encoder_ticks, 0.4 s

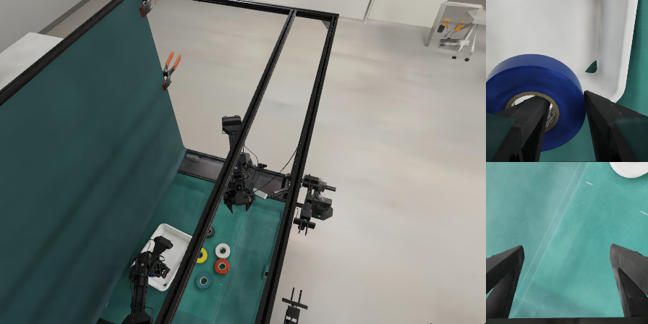R joints 24 -29 34 -1 61 -4, -113 -202 203, -15 37 -92, 89 46 3, 65. L joints 29 1 21 0 68 38, 171 173 107, 0 0 -100, -99 14 0, 24. Camera -314 368 1459, 17 -55 -82, -95 -30 0
2319,1718,2430,2036,2739,2005,65,2381,2055,2284,2050,2823,2478,24

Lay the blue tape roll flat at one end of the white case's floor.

2324,1710,2431,2027,2735,2017,65,2416,2097,2246,2043,2802,2508,0
